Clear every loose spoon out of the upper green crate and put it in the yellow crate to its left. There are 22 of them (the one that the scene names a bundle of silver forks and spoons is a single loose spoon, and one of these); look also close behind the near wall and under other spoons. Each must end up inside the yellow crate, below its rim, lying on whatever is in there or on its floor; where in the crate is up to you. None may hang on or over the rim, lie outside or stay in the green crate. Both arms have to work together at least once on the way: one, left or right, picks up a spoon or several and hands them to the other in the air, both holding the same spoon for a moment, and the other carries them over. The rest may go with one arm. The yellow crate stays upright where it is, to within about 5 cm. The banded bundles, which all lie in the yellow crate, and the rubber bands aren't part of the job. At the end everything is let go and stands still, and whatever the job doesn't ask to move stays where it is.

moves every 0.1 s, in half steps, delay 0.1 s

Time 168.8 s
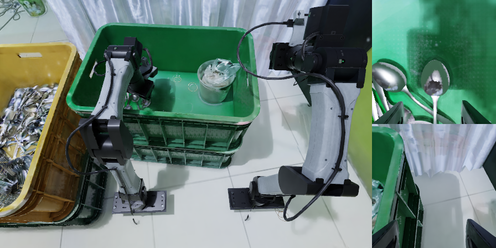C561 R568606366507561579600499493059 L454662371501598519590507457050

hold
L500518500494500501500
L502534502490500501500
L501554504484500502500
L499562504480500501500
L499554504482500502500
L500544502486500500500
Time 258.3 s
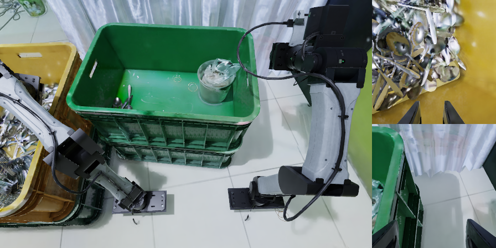C561 R569606366507561579600499493059 L379631354478583552518451586021

L596388523505550551500
L622408525502552547500
L634424524500552544500
L642458525495552538500
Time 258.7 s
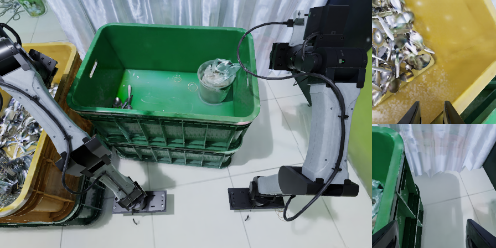C561 R569606366507561579600499493059 L397616361477575562553456573021

L641482529493550533500
L624526537486550530505
L606556551480548530505
L574588565478546529500
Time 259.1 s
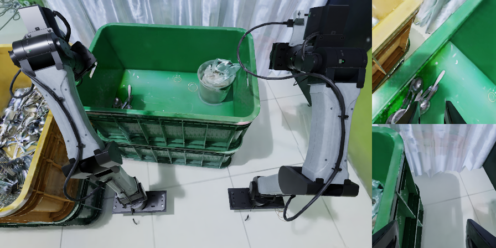C561 R569606366507561579600499493059 L424616366489577563579469552025

L554604576478546529500
L532620575478544527500
L520624577480542526500
L505622569483538522500
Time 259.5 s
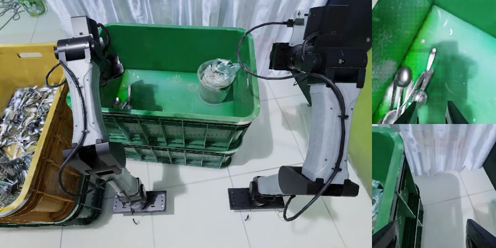C561 R569606366507561579600499493059 L436636373497587550593485533026

L498616562485536520500
L489594549490530517500
L486578541492526513500
L488556533496520512500
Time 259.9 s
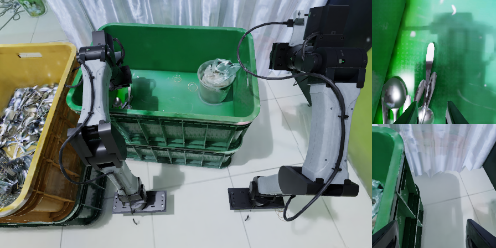C561 R569606366507561579600499493059 L437657380499593538599494516026

L489544525499516508500
L491526519501510506500
L492512515501504504500
L492506515
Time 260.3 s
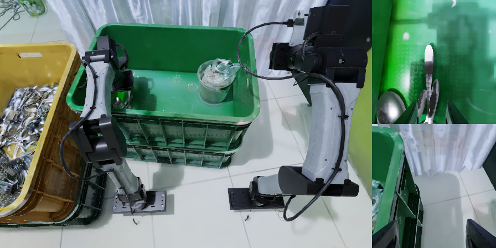C561 R569606366507561579600499493059 L436662381499593536600497509026

L492504513
L492506513
L492504513
L492502511
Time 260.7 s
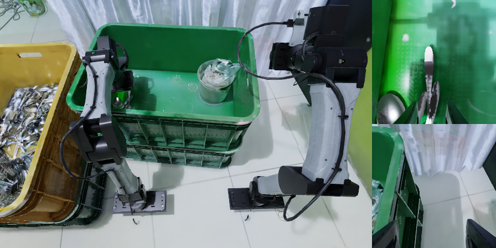C561 R569606366507561579600499493059 L436663382499593536600497509026

L495498507
L495494505
L495492503
L495494503
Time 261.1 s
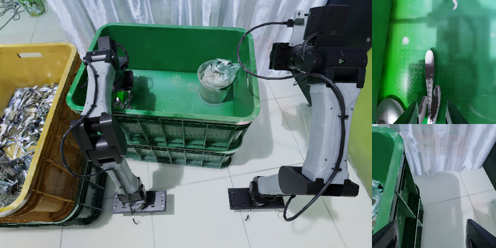C561 R569606366507561579600499493059 L436663383499593536600498509026

L498496502
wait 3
L497518504496502501500
L497536510490504501500
L496554514484504500500
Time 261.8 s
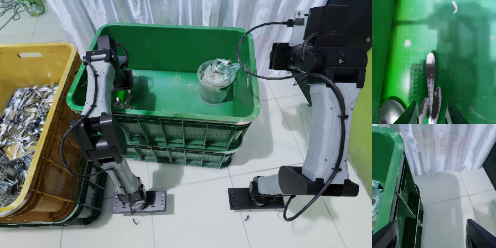C561 R569606366507561579600499493059 L436663383499593537600498508026

L496564514482504500500
L497554508484504498500
L498542502488502498500
L498530502490502499500
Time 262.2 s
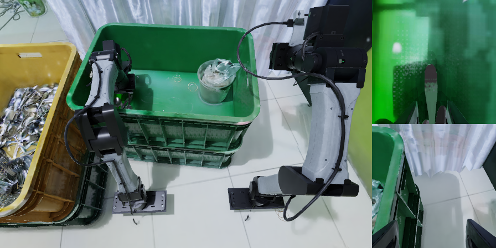C561 R569606366507561579600499493059 L435673385500596528600498507026

L500526502492500499500
L500524500492500499500
L501524496492500499500
L501524496492500499500
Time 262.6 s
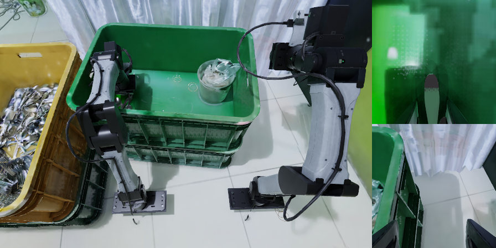C561 R569606366507561579600499493059 L435675386500597526600498506026

L501524494492500497500
L501524494492500497474
L501524494492500497474
L505522493492500497491
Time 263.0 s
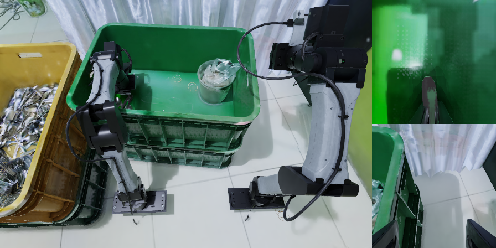C561 R569606366507561579600499493059 L434675387499597526600500507008

L505520493492500497493
L512514489494500497493
L518508488494500497493
L532506484495500495493
L545506482495500495493
L554504477495500495493
L564502474495500493493
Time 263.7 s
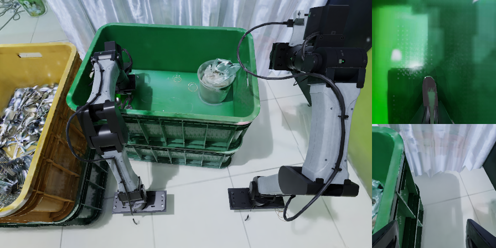C561 R569606366507561579600499493059 L436675387498596527600500507008

L560494472497500492493
L554488471497500492493
L555470465503500490493
L562450462507500491493
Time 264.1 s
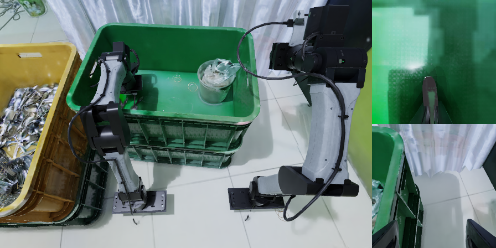C561 R569606366507561579600499493059 L441675386499596527600500506008

L568418459517498490493
L570390463526498489493
L557376465532496488493
L545376468534496488493
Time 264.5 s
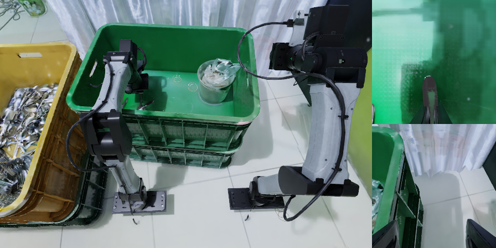C561 R569606366507561579600499493059 L452664382503594535600496504008

L530394474527496492493
L521410481525498493493
L516430486519498494493
L512444487515498494493
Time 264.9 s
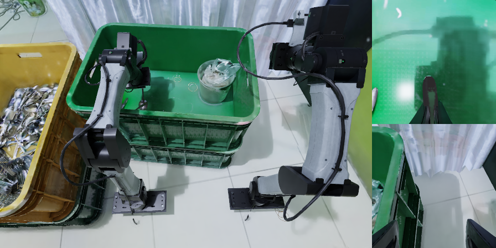C561 R569606366507561579600499493059 L454655380504590544600493504008

L512452489513498496493
L512456487511500495493
L512460487511500495493
L512460487511500495493
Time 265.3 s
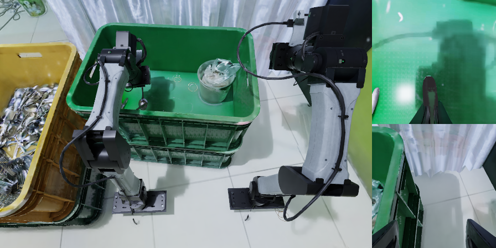C561 R569606366507561579600499493059 L454653381504589546600493505008

L512460487511500495493
L512460487511500495493
L510464489508500497493
L507476493506500497493
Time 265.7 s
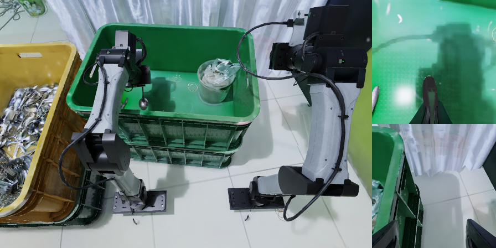C561 R569606366507561579600499493059 L455650380505587548600492504008

L502492498
L500506500
L500510500
L500510500
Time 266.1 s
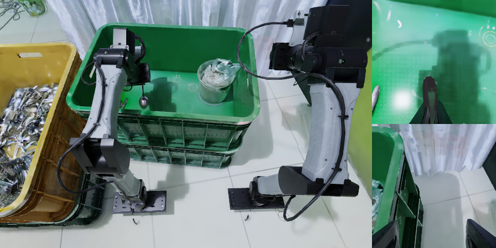C561 R569606366507561579600499493059 L456647379506586551599490504008

L498510500
L498510500
L498510500
L500508500
L500506502
L500504502
hold
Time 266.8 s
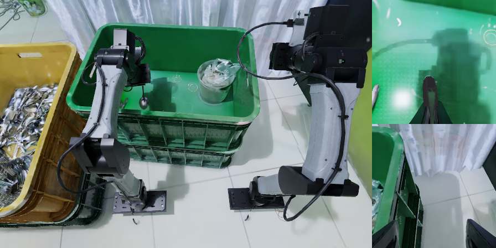C561 R569606366507561579600499493059 L456647379506586550599490504008

hold
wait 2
L494492501502494498493
L490482501505490497493
L476460497510478489493
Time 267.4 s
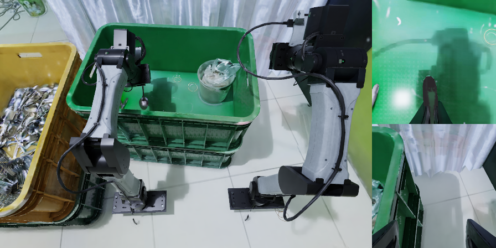C561 R569606366507561579600499493059 L456648379506587550599490505008

L463438493514468486493
L435408485521454479493
L416384477528446475493
L404374465532440472493
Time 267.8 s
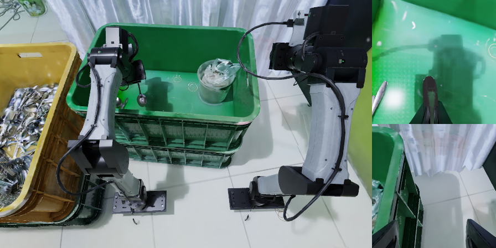C561 R569606366507561579600499493059 L450642379504584554597483520008

L399378458530440470493
L397388454528440470493
L397396454528442470493
L398406452528442470493
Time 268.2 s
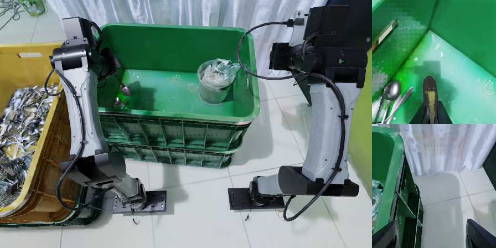C561 R569606366507561579600499493059 L432625375494574567582466545008

L396408450528442470493
L394412447530444470493
L392416449530444470493
L385440454527444467493
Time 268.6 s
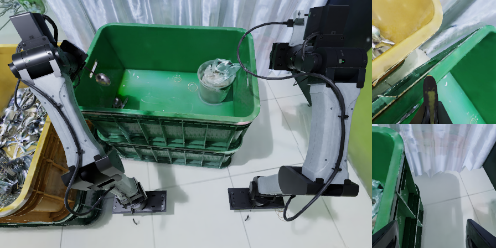C561 R569606366507561579600499493059 L412611367480564574559448562008

L378456459525446467493
L368478458523446465493
L363488457523444465493
L363512457517446466493
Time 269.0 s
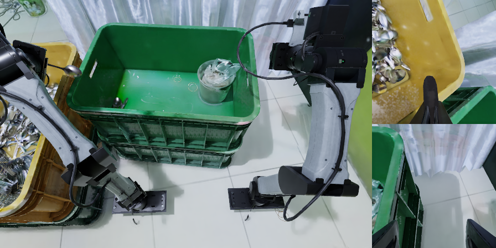C561 R569606366507561579600499493059 L390604360465559573529433568008

L362528459515446466493
L384568466503452464493
L401598472493456463493
L438626482481464463493
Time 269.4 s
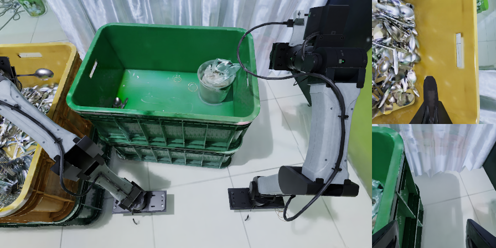C561 R569606366507561579600499493059 L368612354457564564496428570008

L457646486470468466493
L476656487466472469493
L485654490463476473493
L491640495467480477493
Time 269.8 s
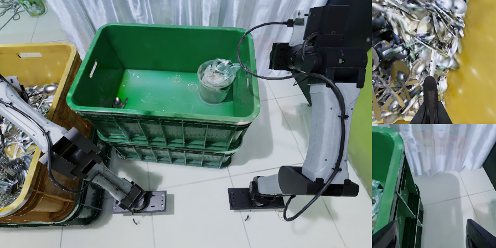C561 R569606366507561579600499493059 L363637351466582546471444578008

L492626497468484482493
L491604495474486486493
L491588493477488491493
L491564493482490496493
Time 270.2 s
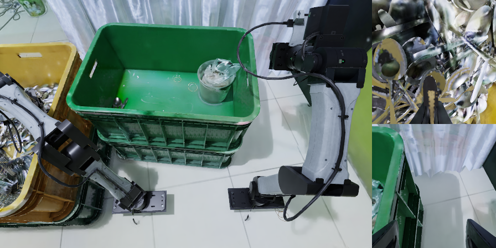C561 R569606366507561579600499493059 L364657351475592531460461583008

L493548495484492496493
L492528497490494499493
L495516495492496501493
L497508495494496501493
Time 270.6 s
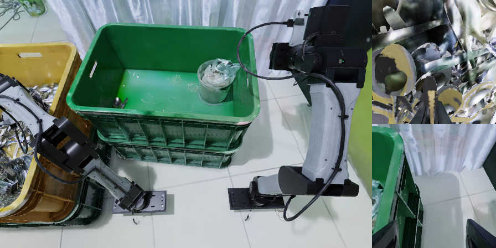C561 R569606366507561579600499493059 L363664351477594525457467584008

L499506494494496501493
L499506494494496501493
L499506494494498501493
L499506494
